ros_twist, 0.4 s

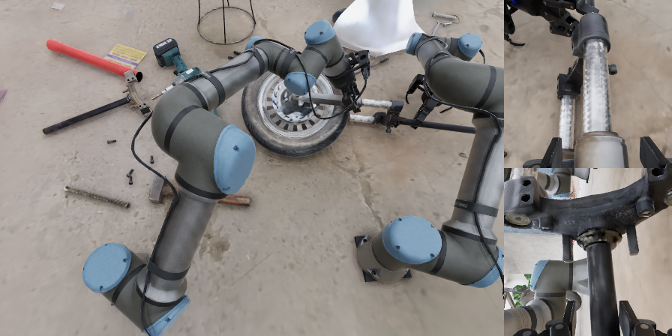R 432 -602 84, -74 66 -12, 13 -3 -99, 42. L 478 -372 166, -14 -56 -82, -97 23 1, 70. Camera -162 19 952, 47 -2 -88, -8 -100 -2

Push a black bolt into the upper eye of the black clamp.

right_twist: {linear: {x: 0.060, y: -0.055, z: 0.016}, angular: {x: -0.01, y: -0.11, z: 0.00}}
right_gripper: {position: 0.041}
left_twist: {linear: {x: 0.011, y: 0.054, z: 0.074}, angular: {x: 0.00, y: 0.00, z: 0.00}}
left_gripper: {position: 0.070}
